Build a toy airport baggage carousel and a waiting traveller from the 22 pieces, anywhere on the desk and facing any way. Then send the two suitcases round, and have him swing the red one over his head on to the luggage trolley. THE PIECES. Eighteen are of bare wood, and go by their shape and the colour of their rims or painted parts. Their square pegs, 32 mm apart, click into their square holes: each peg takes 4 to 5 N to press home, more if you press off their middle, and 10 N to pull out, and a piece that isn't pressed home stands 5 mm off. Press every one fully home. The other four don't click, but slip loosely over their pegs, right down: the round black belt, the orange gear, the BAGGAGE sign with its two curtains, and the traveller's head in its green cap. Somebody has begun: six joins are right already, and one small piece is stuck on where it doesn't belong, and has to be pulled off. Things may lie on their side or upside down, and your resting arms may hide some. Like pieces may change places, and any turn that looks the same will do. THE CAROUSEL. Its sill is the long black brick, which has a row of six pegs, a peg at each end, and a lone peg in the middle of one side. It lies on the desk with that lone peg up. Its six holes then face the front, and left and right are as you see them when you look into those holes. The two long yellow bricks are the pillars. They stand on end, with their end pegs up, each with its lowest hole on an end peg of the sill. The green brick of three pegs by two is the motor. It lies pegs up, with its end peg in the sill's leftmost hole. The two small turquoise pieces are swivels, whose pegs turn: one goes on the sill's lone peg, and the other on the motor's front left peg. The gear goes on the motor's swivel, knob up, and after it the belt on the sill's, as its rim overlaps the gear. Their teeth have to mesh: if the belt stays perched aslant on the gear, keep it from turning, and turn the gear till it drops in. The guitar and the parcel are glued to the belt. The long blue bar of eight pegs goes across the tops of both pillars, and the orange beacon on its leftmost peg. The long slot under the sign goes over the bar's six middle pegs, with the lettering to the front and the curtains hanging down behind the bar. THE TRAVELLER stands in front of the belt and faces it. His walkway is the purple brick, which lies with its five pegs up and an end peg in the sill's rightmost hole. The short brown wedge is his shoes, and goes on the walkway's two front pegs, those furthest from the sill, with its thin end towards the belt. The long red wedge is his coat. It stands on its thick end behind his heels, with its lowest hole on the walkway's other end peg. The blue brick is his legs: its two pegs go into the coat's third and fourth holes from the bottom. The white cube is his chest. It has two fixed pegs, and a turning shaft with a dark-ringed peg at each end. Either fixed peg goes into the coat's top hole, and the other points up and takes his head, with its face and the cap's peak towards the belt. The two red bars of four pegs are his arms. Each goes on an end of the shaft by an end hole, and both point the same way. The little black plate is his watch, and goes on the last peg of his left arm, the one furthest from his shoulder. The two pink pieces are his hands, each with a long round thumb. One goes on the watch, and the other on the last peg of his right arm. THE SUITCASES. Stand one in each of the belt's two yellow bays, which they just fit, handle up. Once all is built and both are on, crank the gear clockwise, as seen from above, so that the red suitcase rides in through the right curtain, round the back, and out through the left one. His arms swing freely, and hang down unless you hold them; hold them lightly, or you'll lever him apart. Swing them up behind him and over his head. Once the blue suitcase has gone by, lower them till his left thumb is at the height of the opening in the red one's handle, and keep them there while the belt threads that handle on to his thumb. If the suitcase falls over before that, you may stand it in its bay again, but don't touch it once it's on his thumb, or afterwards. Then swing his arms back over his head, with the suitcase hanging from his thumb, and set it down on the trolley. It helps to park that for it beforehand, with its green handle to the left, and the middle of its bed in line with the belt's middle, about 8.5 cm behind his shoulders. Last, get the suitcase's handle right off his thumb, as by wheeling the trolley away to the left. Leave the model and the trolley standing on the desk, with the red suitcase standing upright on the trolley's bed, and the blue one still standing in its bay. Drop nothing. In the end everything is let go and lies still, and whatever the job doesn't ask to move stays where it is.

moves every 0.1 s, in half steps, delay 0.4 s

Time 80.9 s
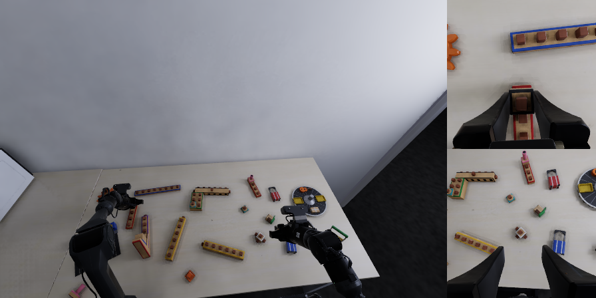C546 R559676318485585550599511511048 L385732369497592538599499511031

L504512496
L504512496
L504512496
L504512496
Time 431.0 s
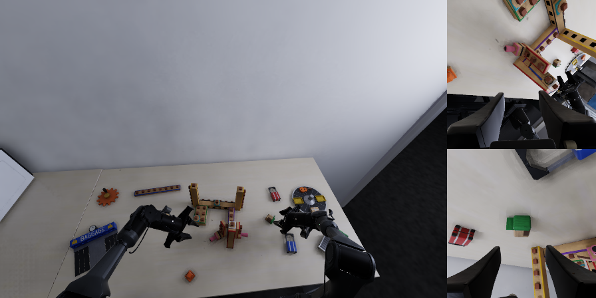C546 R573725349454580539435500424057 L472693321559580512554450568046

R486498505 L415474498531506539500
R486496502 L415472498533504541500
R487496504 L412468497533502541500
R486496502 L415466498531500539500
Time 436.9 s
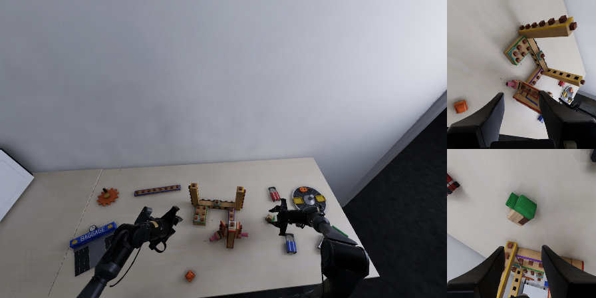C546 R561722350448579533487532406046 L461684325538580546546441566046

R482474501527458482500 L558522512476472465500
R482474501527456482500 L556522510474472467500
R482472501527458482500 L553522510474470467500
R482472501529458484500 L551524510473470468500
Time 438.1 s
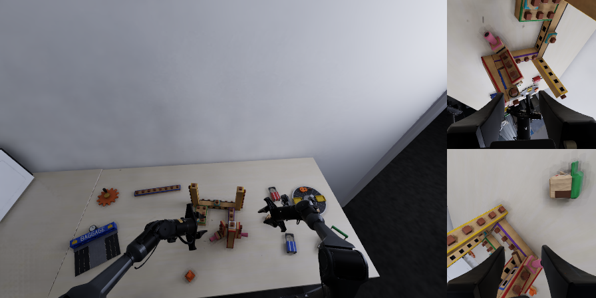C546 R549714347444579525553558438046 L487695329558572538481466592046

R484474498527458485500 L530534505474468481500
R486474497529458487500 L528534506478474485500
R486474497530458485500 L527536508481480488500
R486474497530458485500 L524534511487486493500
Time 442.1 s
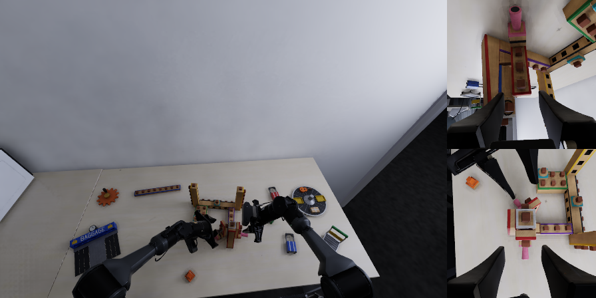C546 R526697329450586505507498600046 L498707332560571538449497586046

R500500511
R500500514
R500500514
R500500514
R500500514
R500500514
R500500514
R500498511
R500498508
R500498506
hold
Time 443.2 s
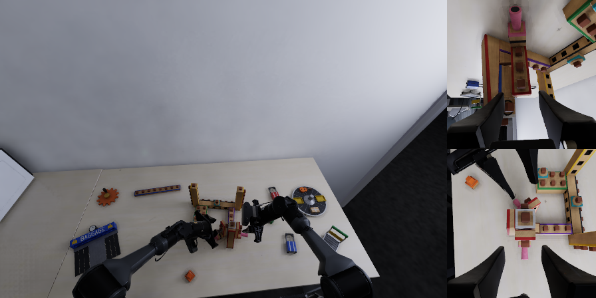C546 R526698329450586506507498600046 L498707332560571538449497586046

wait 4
R490516504 L513514507
R480534505 L525528515500498500500
R476546504 L531536518
R475548499 L529534519
R482536498 L522524515500498500500
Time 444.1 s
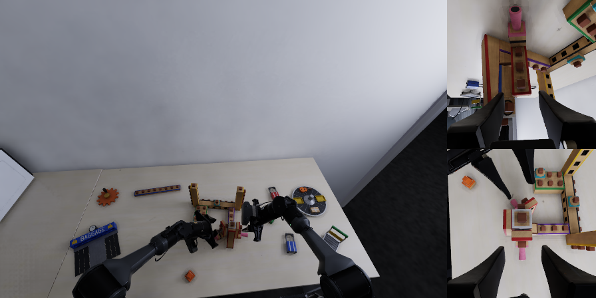C546 R526698331450586507508496600046 L499708332560571538449497586046

R486526497 L515514510
R492516497 L508506506
R495510494 L503502503
R497506494
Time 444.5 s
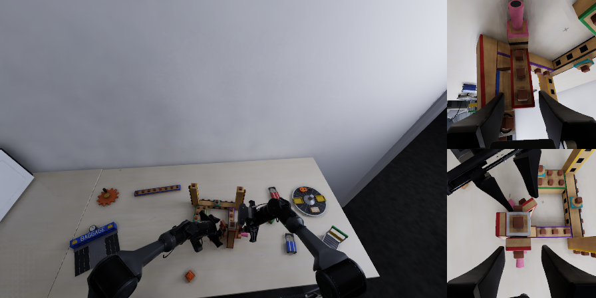C546 R522705332450586508508495600046 L503714335559571538449497586046

R499504493
R499504493
R499504493
R499504493499500499472 L500500500500498500473
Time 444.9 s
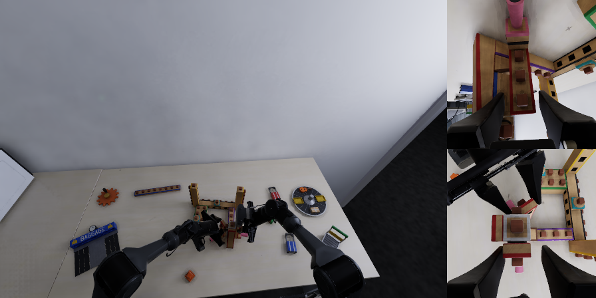C546 R521706332450586508508495600046 L504715336559571538448497585046

R499504493499500499472 L500500500500498500473
R500504494499502499485 L500500500500500500486
R500502497500502500488 L501500499500500500488
R501504499500502500488 L500500500500500500488
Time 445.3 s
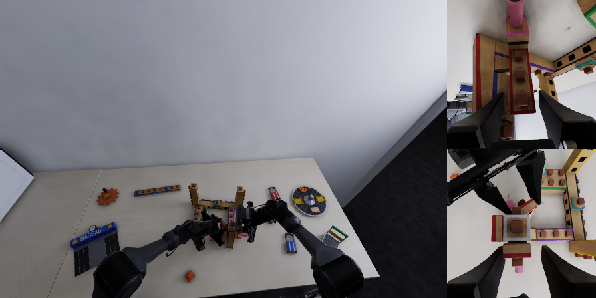C546 R521706332450586508507495600034 L504715336559571538448497585033

R501504499500502500488 L500500500500500500488
L494494500
R501502499 L487488501
R500502497 L479476501500504500490
R501502499 L473466501500508500490
R501504499 L480470499500508500490
R502502496 L490478495501520501490
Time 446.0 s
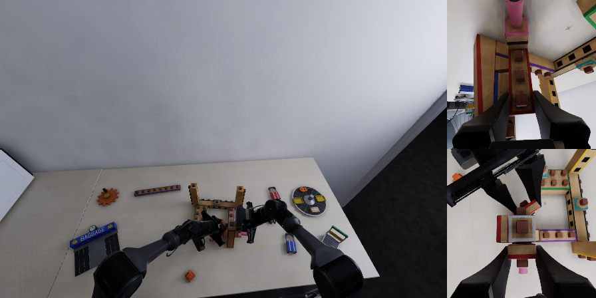C546 R520706331450586507507496600031 L504715336559571539448497585031

R502502496 L497482494501532501490
R502502496 L499484490503542503490
R502502496 L498488489504548504490
R502502496 L495494486503550506490
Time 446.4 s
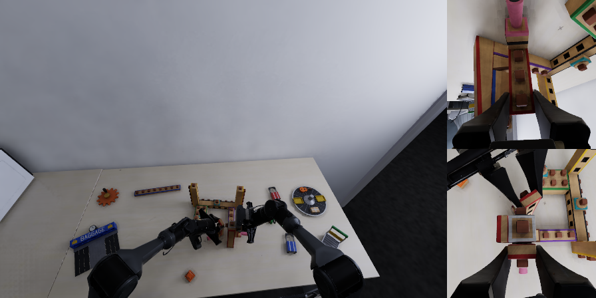C546 R520706332450586508507495600031 L502712336560572536451497587031

R500502497 L492496486503550503490
R500502497 L488494484501546501490
L486494483503544500490
L488492484503536500490
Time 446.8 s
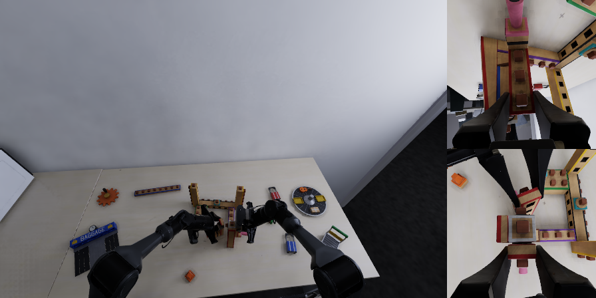C546 R521706332450586508507495600031 L502709335566572522473495596031

L489492486503532500490
L496492490500522500490
L502494490499514501490
L506494492499508501490
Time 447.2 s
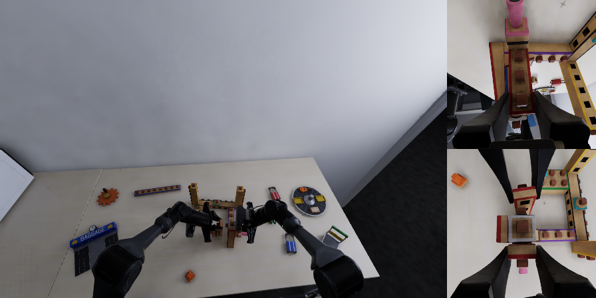C546 R521706331450586508507495600031 L501708333570571507496494600031

L504496493
L502498493
L500500492
L499500490
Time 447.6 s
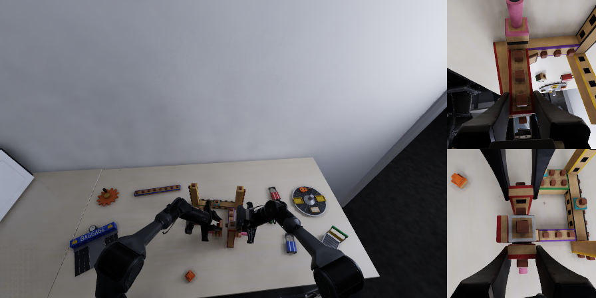C546 R521706331450586508508495600031 L501707333571571502504493600031

L497500491
L497500491
L497500491
L497500491
L497500491
L499500493
L499498496
hold
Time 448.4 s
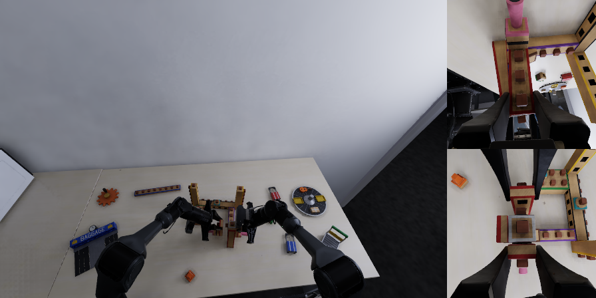C546 R521706331450586508508495600031 L502707333571571502505493600031

hold
hold
hold
L507496502
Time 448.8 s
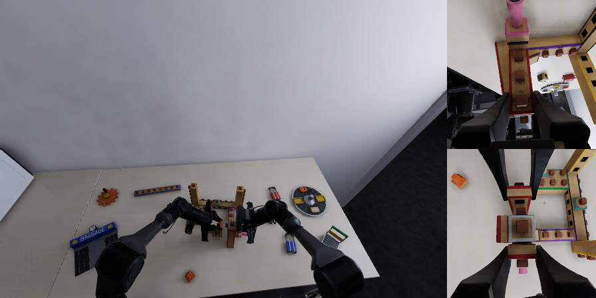C546 R521706331450586508508495600031 L501707332570571500506494600031

L513496502501500499490
L514496503
L510498502
L507500504
L504502504
L501502504
L501504504
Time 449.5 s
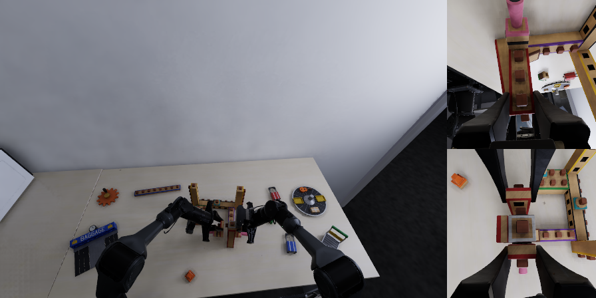C546 R521706331450586508508495600031 L503706332570571500507494600031

L501504504
L501504504
L501504504
L501502504
L501502504
hold
L501500504
hold
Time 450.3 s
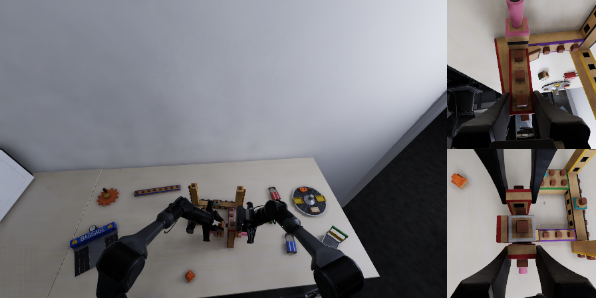C546 R521706331450586508508495600031 L503706332570571500507494600031

L501500504
hold
hold
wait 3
L503498500501498499490
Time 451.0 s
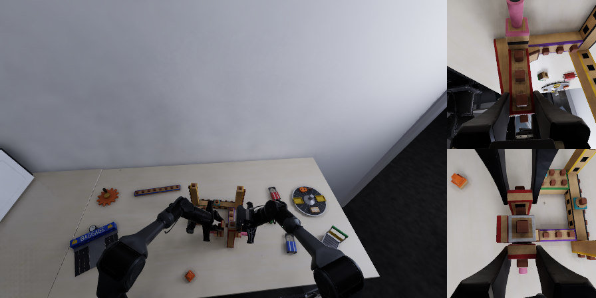C546 R521706331450586508508495600031 L503707332570571500506494600031

L504500499
L507500499
L510500496
L510502496
L511500495
L510500496
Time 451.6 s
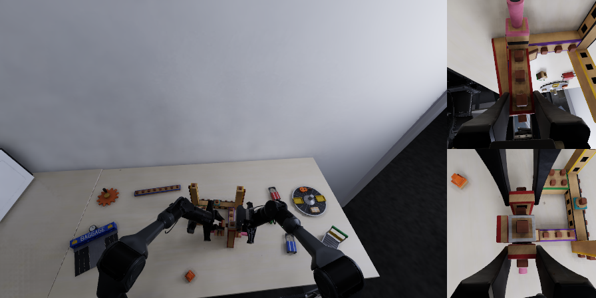C546 R521706331450586508508495600031 L504707333571571502505493600031

L509500495
L509500495
L509500495
L509500495
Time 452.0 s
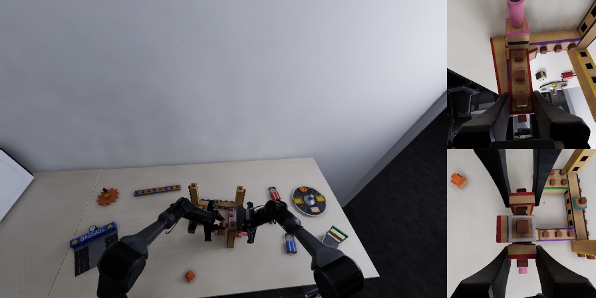C546 R521706332450586508508495600031 L504707333570571502505492600031

L509500495
L509500495
L509500495
L504500493
L502500493499502501490
L499500493
L499500493497504503490
L497500491
L497500491
L497500491
L497500491
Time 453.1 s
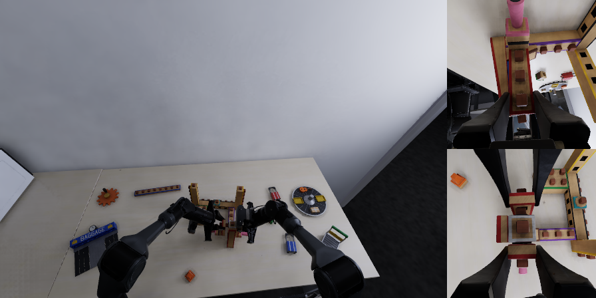C546 R521707332450586508508495600031 L504707333570571502505492600031

L497500491
L499500493
hold
hold
hold
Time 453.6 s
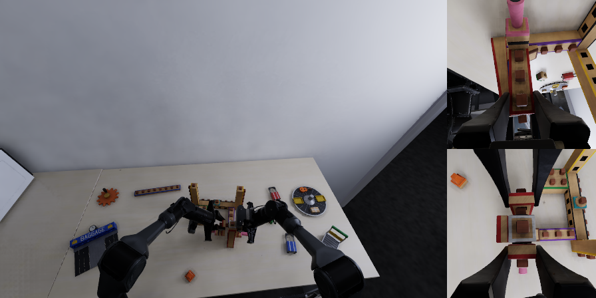C546 R521707332450586508508495600031 L505707332570571501506493600031

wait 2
L502500496
L506502497
L507500496
L510500496
L511500498
L513500496
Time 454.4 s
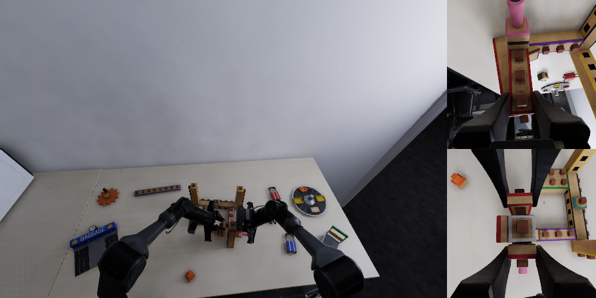C546 R521706331450586508508495600031 L504707332570572501506494600031

L511502498
L509502497
L506502497
L504502496
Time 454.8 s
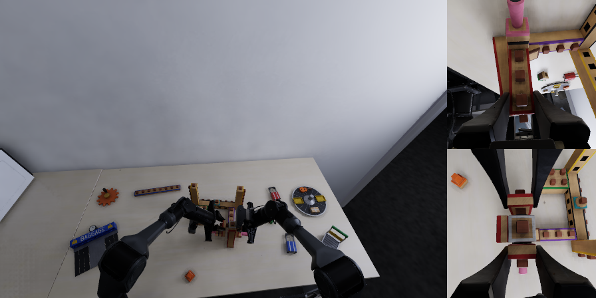C546 R521706331450586508508495600031 L505707332570572501506493600031

L504502496
L504502496
L503502497
L503502497
L503502497
L503502497
L503502497
L503502497
L503502497
L503502497
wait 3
R491490503503500503490 L513492499497498494490
R484480507504502507490 L524484496495498491490
R480478505504502507490 L526482495496500490490
R477476505503502509490 L526480492497500491490
R477476505503502509490 L521480491499502493490
R473474503504502510490 L526478489497502491490
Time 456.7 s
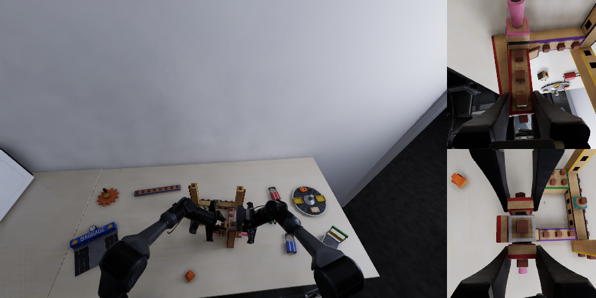C546 R521706331450586508508495600031 L506707332570571501506494600031

R467470503504502513490 L530476485496502490490
R467470503504502513490 L530474485496502490490
R467470503502502511490 L530474485496502490490
R467470503502502511490 L530476485496502490490
R467470503504502513490 L529476487496502490490
R467470503504500513490 L529476487496504490490
R467472503502500511490 L529476487496502490490
R467470503504500513490 L530474485497502491490
R467470503504502513490 L529476487496502490490
R467470503504500513490 L529476487496502490490
R480476505504500507490 L520480492499502493490
R489480505504500504490 L513484499500500494490
R494482505 L510488502502500496490
R498486507504500502490 L505490506
R501486507 L505490506
R504488507506500500490 L501492507503498497490
R510490507504498499490 L497494511503498500490
R514492509506498497490 L494496514
R515494508504498496490 L490498515504496502490
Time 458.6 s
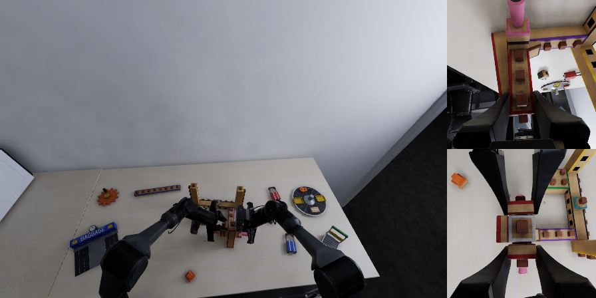C546 R521706331450586508508495600031 L507707332571571500506494600031

R515494508506498497490 L490498515
R515494508506498497490 L492498515
R514494509506500497490 L492498515
R514494506 L491498514
R514494506 L490498515
R514494506 L491498517
R514494506 L490498515
R515494508 L491498514
R513494507 L490498515
R511494506 L490498515
R511494506 L490498515
R511494506 L490498515
R511494506 L490498515
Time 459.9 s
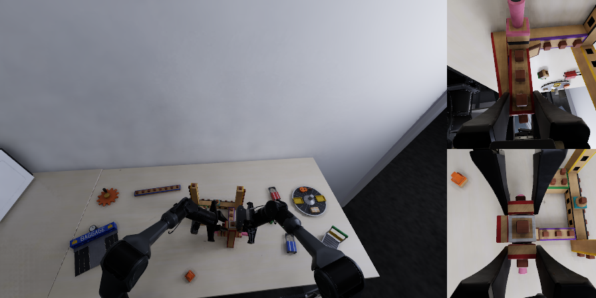C546 R521706331451587508507495600031 L508707332571571501506494600031

R510494507 L490498515
R510494507 L490498515
R508496506 L490498512
R508494506 L491498511
R497492500501498501490 L497498506500500500490
R490492495498498504490 L501498501499500499490
R487492493 L503500500
R489492494498498504527 L503500500499500499528
R490492495500498503527 L503498500499500499528
R490492495500498503518 L503500500499500499519
R489492497
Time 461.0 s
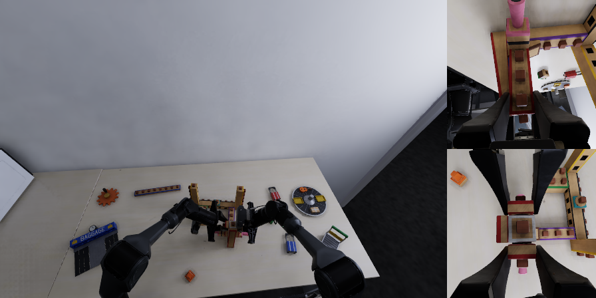C546 R522706331451587509507494600031 L508707332571571501506493600031

R489492497
R487490495
R487490495
R496478496 L491488503
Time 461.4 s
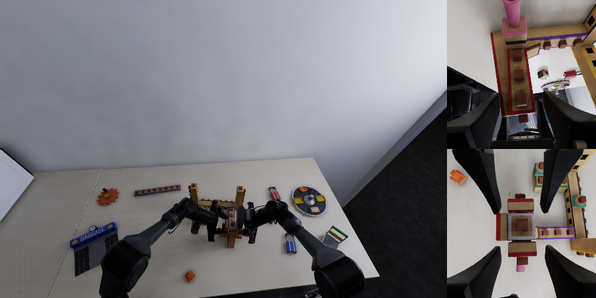C546 R522707331451587509507494600056 L508707332571571501506493600057

R504464496 L480478502
R503466494 L480480502
R494472497 L486484502
R489482497 L492490500
R487484498 L494492500
R487484498 L496492498
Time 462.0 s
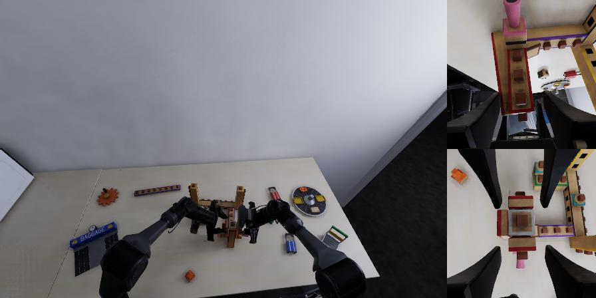C546 R524705331452587508507494600056 L506705332571570500505495600057

R487484498 L496492498
R487484498 L494494500
R486484500 L494492500
R487488498 L496492498
R489492497 L496494498
R489492497 L494494500
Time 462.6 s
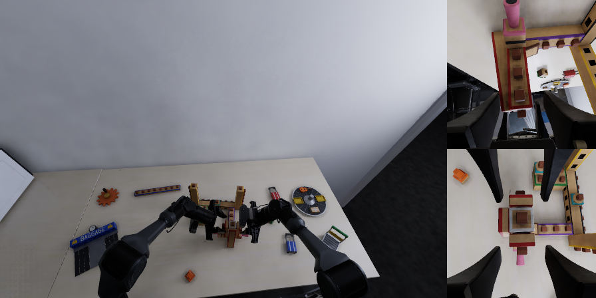C546 R524704331452587508507494600056 L506705333571570500505495600057

R489492497 L494494500
R489494497 L494494500
R489494497 L494492500
R489494497 L494492500
R489494497 L496494498
R489494497 L497496500
R492494497 L497496500
R493494498 L497496500
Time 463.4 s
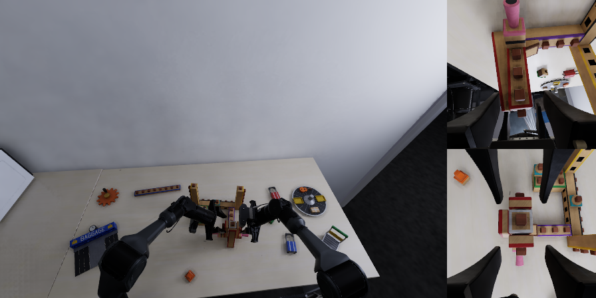C546 R524703331451587508506494600056 L506705332571570500506494600057

R494496497 L497496500
R496498498 L497496500
L497496500
hold
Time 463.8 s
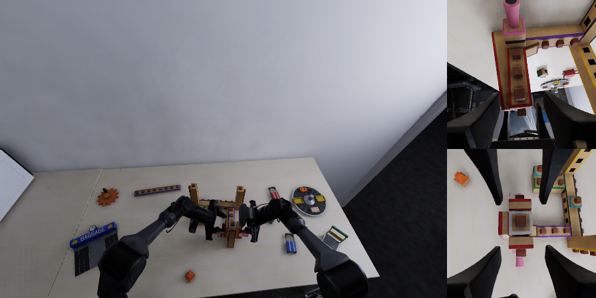C546 R523703331450586508507494600056 L506705332571570500506494600057

hold
hold
hold
hold
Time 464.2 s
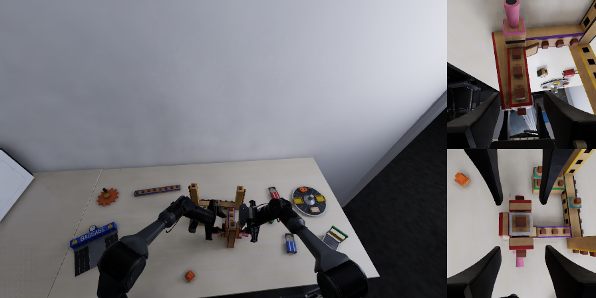C546 R523702331450586508507494600056 L505704332571570500506494600057

R513480499497506500500 L480482499501500501500
R527462499496510501500 L460464499504500502500
R528468504489520502500 L444458496515508508488
R532486511484530504500 L437460491525514512488
R529504516479538504500 L434470485531520518493
R528510518479542504500 L433480484533522521500
R525512518477544505500 L433486481532522522500
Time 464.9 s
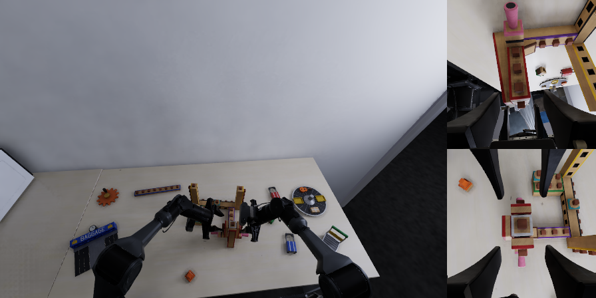C546 R524698331448585508511497599056 L500699333571571502506491599052

R524516516476544506500 L431488482533522524500
R524518516476544506500 L431490482532522525500
R524522516474544508500 L431490482532522525500
R524524516474544508500 L431492482530522526500
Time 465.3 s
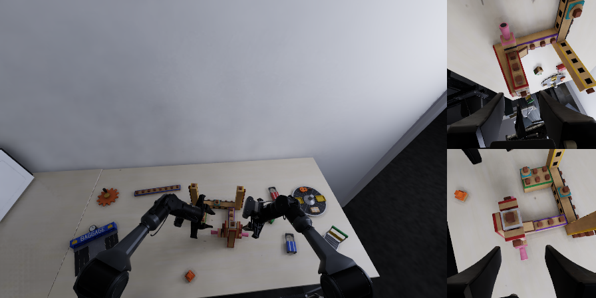C546 R528697333448585510532508595056 L490692331564576509518473595046

R525526518474544508500 L431492482530522529500
R526526519476544506500 L430492481530522529500
R528526521476546506500 L428492482529520531500
R528526521476546506500 L428492482529520531500
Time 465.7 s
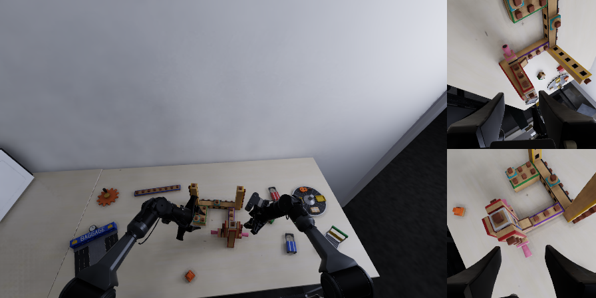C546 R531698335447584511551521583056 L479688329556581517533459585046

R526526522477546508500 L427492481529520533500
R526526519477544508500 L427494481527518535500
R526528519477544508500 L426492479527518535500
R526528519476544506500 L424492481526518536500
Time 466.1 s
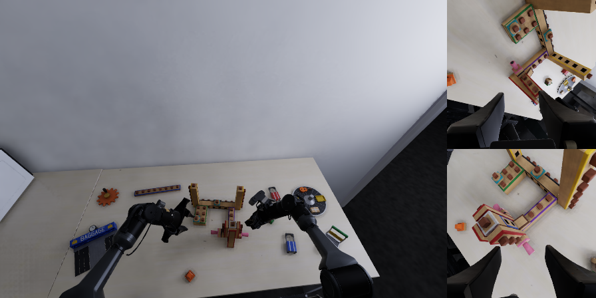C546 R534700337446583513568534565056 L467685326545585526549452573046

R529528519476546506500 L426492479524518538500
R529526519476546509500 L424492478523516539500
R531526518476546509500 L423492477520516539500
R529528516476544509500 L429492477519514537500
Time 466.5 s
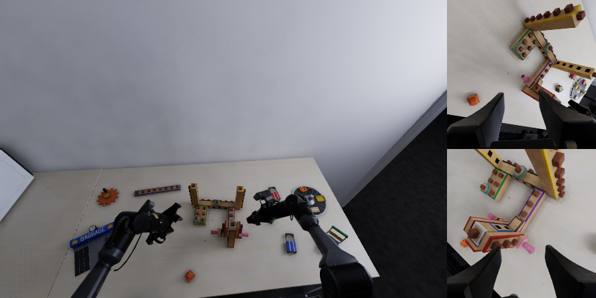C546 R537701339445582515579544543056 L455681323533587537564451560046

R529528516477544508500 L433492478517512536500
R529528516477544508500 L443496480513510532500
R532528517476546509500 L450498482510508529500
R532528517476546509500 L462500486508508523500
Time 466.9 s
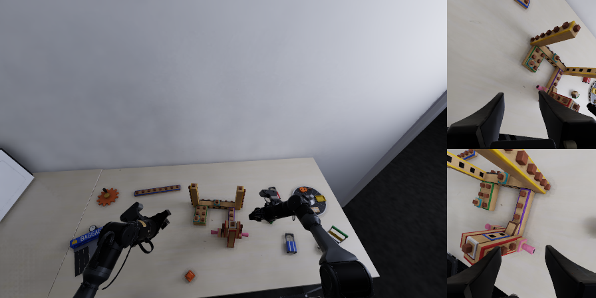C546 R540703341445582517583553518056 L443678320519587546577458548046

R532530514476544509500 L471502489504506519500
R532530514476544509500 L482504495502504511500
R532530514476544509500 L490506498501504507500
R534528512476544509500 L496508501
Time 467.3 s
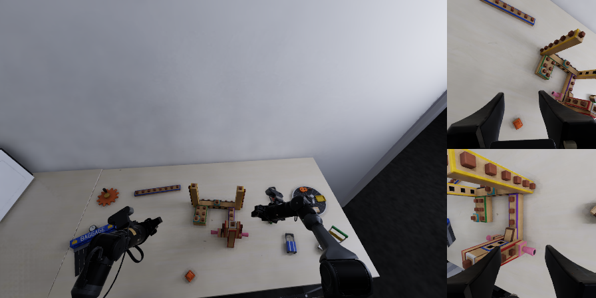C546 R543705343445581520581558492056 L435676316508585553585466541046

R532528511476544509500 L499508501
R532530511476544509500 L500508503
R532530511476544509500 L500508503
R534530509476546509500 L500508503
